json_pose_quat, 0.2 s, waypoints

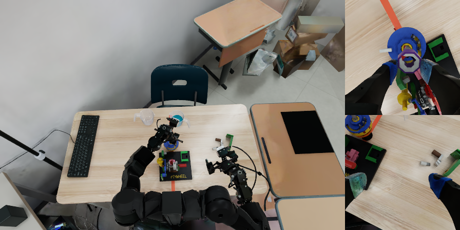R 258 -223 197, 67 31 -67, 41 -91 -1, 91. L 387 2 158, 23 -12 -97, -48 -88 0, 32. Camera -87 -10 1242, 50 0 -87, -3 -100 -2
{"right": {"position": [0.258, -0.223, 0.197], "rotation": [0.090, -0.894, -0.191, -0.394], "gripper": 0.091}, "left": {"position": [0.387, 0.002, 0.158], "rotation": [0.032, 0.961, -0.245, 0.128], "gripper": 0.032}}

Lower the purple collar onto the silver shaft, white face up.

{"right": {"rotation": [0.090, -0.895, -0.191, -0.394], "gripper": 0.092}, "left": {"position": [0.387, 0.002, 0.153], "rotation": [0.032, 0.959, -0.248, 0.133], "gripper": 0.018}}
